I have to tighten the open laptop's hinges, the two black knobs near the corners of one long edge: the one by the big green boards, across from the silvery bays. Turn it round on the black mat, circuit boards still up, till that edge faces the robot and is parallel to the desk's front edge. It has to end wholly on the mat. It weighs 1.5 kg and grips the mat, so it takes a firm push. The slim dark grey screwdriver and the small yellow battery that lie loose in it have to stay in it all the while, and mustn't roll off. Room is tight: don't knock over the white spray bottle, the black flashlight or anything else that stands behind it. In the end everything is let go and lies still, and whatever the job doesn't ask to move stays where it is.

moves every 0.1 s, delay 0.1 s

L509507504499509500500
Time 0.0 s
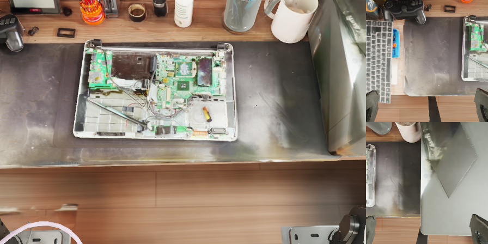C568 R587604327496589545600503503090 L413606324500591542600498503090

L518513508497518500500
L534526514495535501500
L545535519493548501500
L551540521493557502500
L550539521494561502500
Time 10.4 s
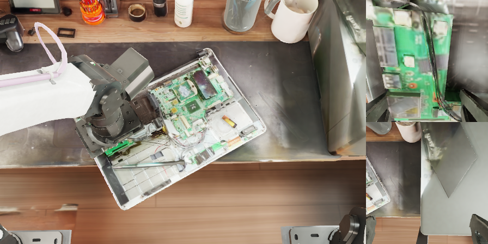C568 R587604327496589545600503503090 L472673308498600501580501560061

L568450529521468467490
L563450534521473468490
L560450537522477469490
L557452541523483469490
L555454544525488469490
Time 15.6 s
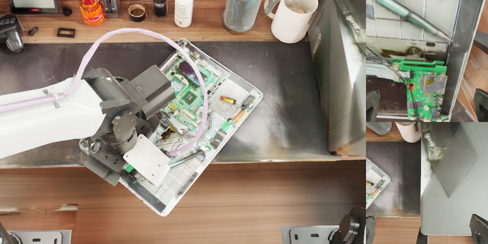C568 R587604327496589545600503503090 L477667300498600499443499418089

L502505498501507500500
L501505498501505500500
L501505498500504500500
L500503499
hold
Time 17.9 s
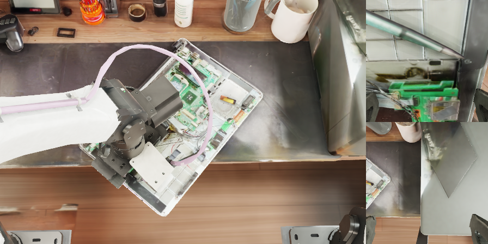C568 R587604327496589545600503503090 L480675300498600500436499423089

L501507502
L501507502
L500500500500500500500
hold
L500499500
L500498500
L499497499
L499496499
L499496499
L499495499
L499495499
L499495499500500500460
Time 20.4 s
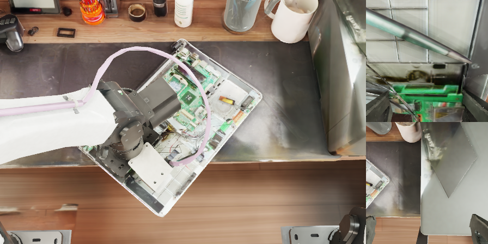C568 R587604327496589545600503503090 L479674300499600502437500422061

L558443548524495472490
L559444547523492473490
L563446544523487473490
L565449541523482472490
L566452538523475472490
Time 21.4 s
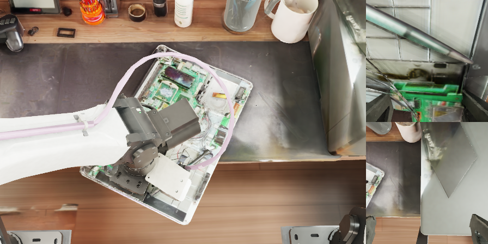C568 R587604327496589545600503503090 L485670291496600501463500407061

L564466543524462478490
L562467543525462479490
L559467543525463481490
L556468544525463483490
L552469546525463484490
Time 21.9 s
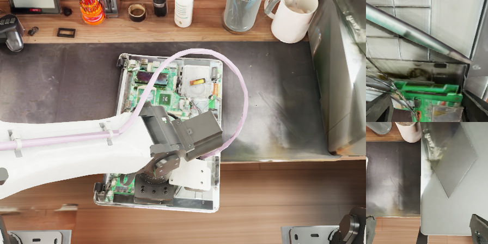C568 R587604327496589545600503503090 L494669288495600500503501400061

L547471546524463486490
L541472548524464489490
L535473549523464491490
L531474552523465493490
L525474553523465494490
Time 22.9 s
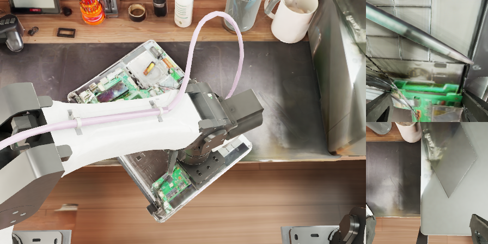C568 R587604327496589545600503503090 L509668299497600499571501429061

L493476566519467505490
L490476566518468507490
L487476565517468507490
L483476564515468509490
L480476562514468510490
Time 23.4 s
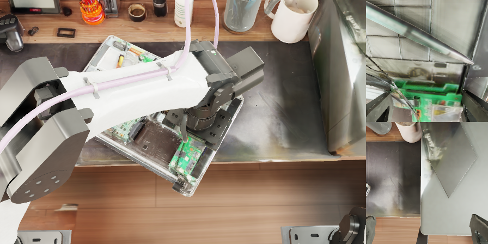C568 R587604327496589545600503503090 L511667315499600499592501460061

L476476560513469511490
L473476557511469512490
L470476550510472512490
L469476544509473513490
L468477533508479513490
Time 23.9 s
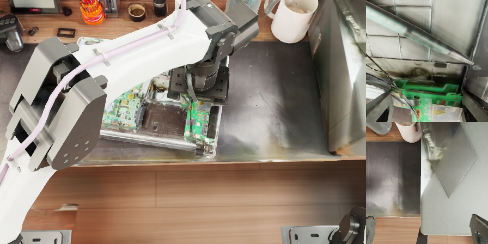C568 R587604327496589545600503503090 L511666333499600499600501492061

L469478525507482514490
L469481516507488515490
L470483511507491516490
L470487508506494516490
L471489509506495516490
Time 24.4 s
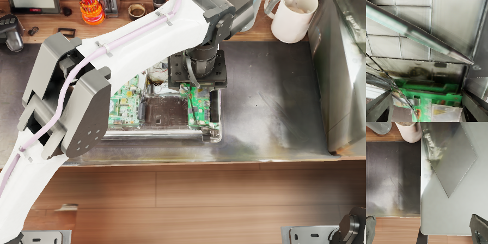C568 R587604327496589545600503503090 L511667337498600498600502504061

L474493509506496514490
L477495510506496513490
L483504510505495509490
L490512510504495505490
L496520510503495501490
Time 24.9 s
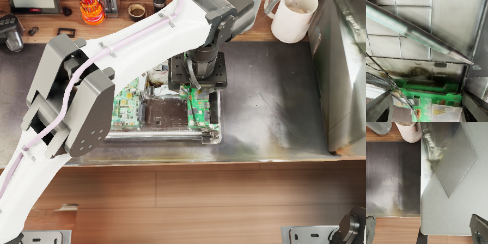C568 R587604327496589545600503503090 L511668337497600498600503504061

L502528509502495497490
L501522509501494497529
L500515510501494497529
L500507512501494497525
L501507512502495498500
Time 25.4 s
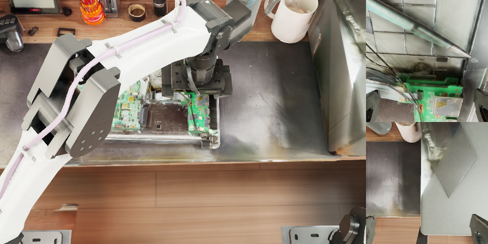C568 R587604327496589545600503503090 L511673336498600497600502506088

L503507510502496498500
L503507510503497498500
L503507510503497498500
L502507509502498499500
L501507505
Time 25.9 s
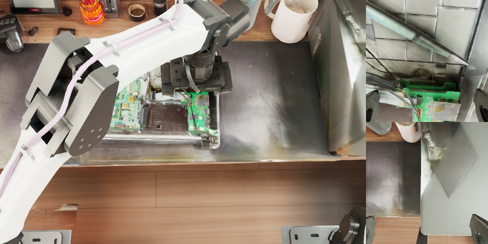C568 R587604327496589545600503503090 L511673338500600499600500508088

L500506502
L500506501
L500503501
hold
hold
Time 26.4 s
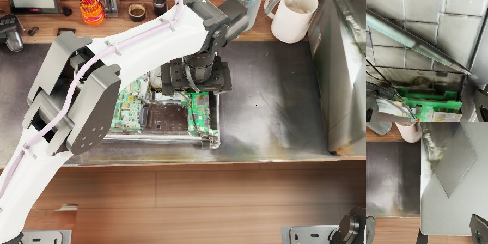C568 R587604327496589545600503503090 L511675339500600498600500509089

hold
hold
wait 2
L499485498
L499471498
L477455490
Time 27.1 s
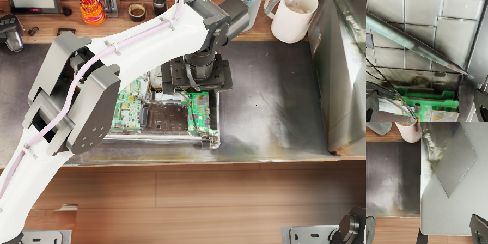C568 R587604327496589545600503503090 L512672340500600499600500509089

L454447481
L429446471
L423441474503501498500
L422449474504502496500
L424461474504503496500
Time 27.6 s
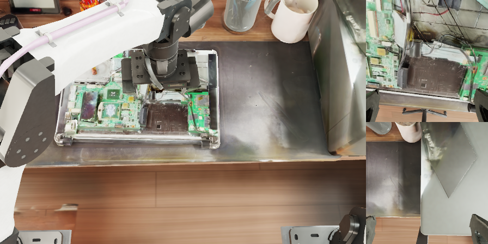C568 R587604327496589545600503503090 L486655329497600496599504512089

L425471473504504497500
L424475472503504497500
L423476471503505497500
L422477470503506497500
L432482470502507498500
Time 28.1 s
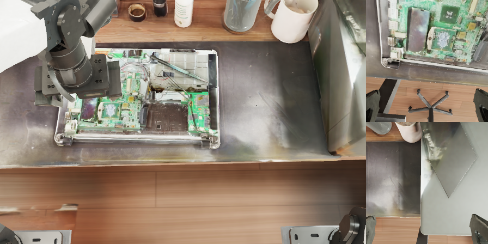C568 R587604327496589545600503503090 L454645319500600499599501515089

L444487471500508499500
L464492478500508500500
L476496482499508500500
L489498487499507500500
L495498490500505499500
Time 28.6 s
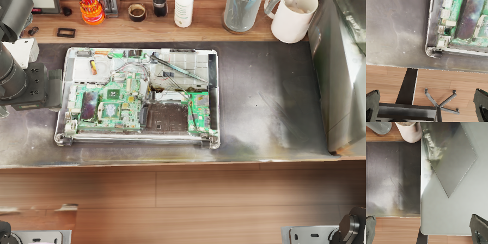C568 R587604327496589545600503503090 L437642312499600499599501512089

L498498492501504499500
L499498492501503499500
L499499492
L499499493
L500499495
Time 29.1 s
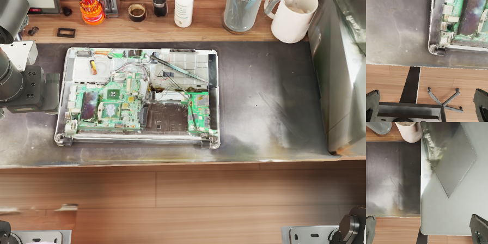C568 R587604327496589545600503503090 L437642311499600499600501509089

L500499497
hold
hold
hold
hold
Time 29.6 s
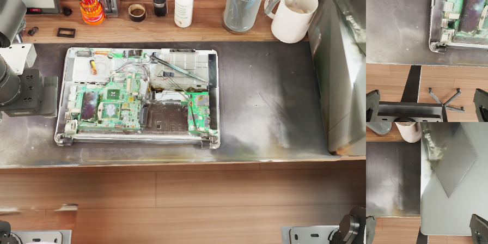C568 R587604327496589545600503503090 L437641310500600499600500508089

hold
hold
hold
hold
hold
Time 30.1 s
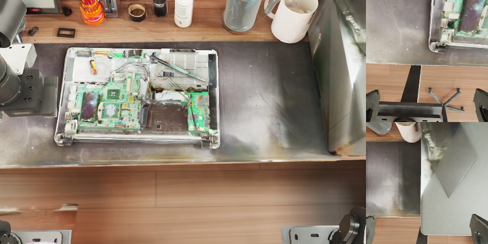C568 R587604327496589545600503503090 L437641310500600499600500508089

hold
hold
hold
hold
hold
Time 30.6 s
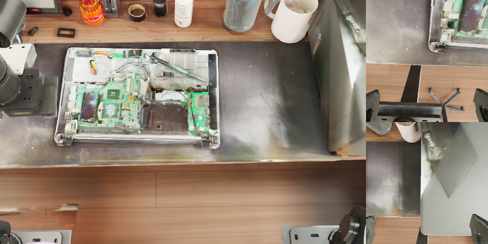C568 R587604327496589545600503503090 L437641310500600499600500508089

done
